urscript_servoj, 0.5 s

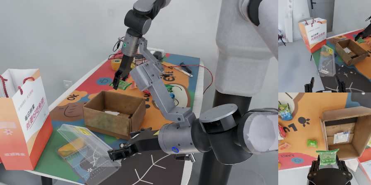R joints 89 7 -106 -88 -16 9 72, 420 63 145, 32 0 -95, 21 98 7, 47. L joints 44 18 -59 -119 -14 25 -68, 268 432 193, 77 -30 -56, -39 -92 -4, 70. Camera 117 814 570, 25 -83 -50, -96 -28 0
servoj([1.5556, 0.1262, -1.8496, -1.5425, -0.2719, 0.1506, 1.2641]) # right
rq_move(85) # right
servoj([0.7630, 0.3099, -1.0264, -2.0794, -0.2414, 0.4302, -1.1949]) # left
rq_move(0) # left

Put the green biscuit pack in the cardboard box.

servoj([1.4373, -0.0154, -1.7098, -1.5115, -0.3886, 0.0894, 1.3122]) # right
rq_move(111) # right
